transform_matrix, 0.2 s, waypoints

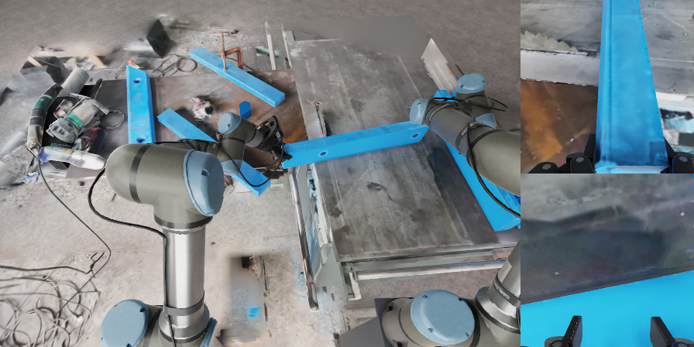R 595 -718 105, -3 -37 -93, 98 -18 4, 61. L 608 -61 80, 16 -68 -72, -98 -21 -1, 50. Camera -103 47 995, 56 0 -83, -3 -100 -1
right matrix: 0.180 0.983 -0.026 0.595 0.912 -0.177 -0.370 -0.718 -0.369 0.043 -0.929 0.105; gripper: 0.061
left matrix: 0.142 -0.977 0.159 0.608 -0.702 -0.212 -0.680 -0.061 0.698 -0.015 -0.716 0.080; gripper: 0.050

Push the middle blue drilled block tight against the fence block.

right matrix: 0.068 0.998 -0.003 0.594 0.915 -0.064 -0.398 -0.718 -0.397 0.024 -0.918 0.094
left matrix: 0.145 -0.977 0.156 0.608 -0.702 -0.213 -0.680 -0.061 0.697 -0.012 -0.717 0.080; gripper: 0.011
